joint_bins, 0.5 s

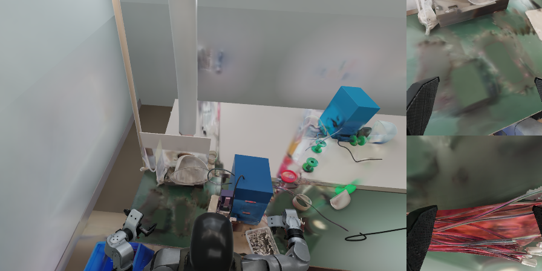R joints -30 -69 34 28 -22 -1 67, 229 -377 19, -1 -19 -98, 100 -4 0, 82. L joints 22 40 71 -47 -21 71 -81, 163 269 188, 73 -36 -59, -41 -91 5, 82. Camera -101 33 1047, 66 4 -75, 9 -100 3

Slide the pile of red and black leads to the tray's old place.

122 132 130 140 123 135 129 255 128 128 128 128 128 128 128 255
